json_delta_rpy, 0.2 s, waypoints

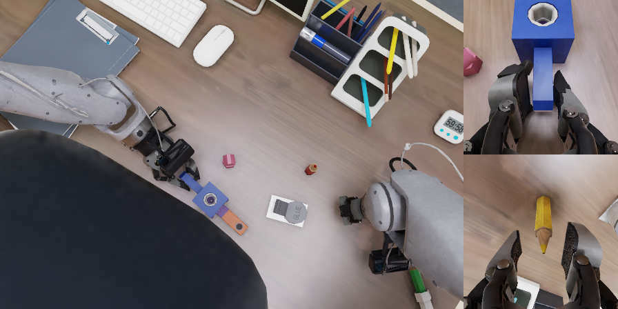R 370 -240 73, 1 1 -100, -65 76 0, 45. L 235 92 25, -14 -87 -47, -99 16 0, 19. Camera 194 -44 967, 15 9 -98, 54 -84 0

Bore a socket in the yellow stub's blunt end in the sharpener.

{"right": {"position": {"x": -2.6, "y": 0.2, "z": -16.0}, "rotation": {"roll": 0.0, "pitch": 0.1, "yaw": 0.5}, "grip": 0.01}, "left": {"grip": 0.00}}
